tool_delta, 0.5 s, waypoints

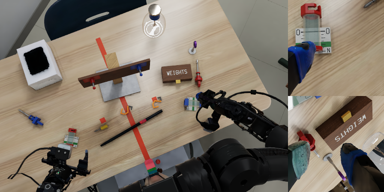R 209 1001 236, -47 77 43, -79 -59 18, 27. L -235 1023 54, 21 69 69, 97 -6 -24, 69. Camera 1105, 0 97 23, 100 0 0

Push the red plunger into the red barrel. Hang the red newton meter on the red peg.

R457467552535498462499 L490460519509446496499
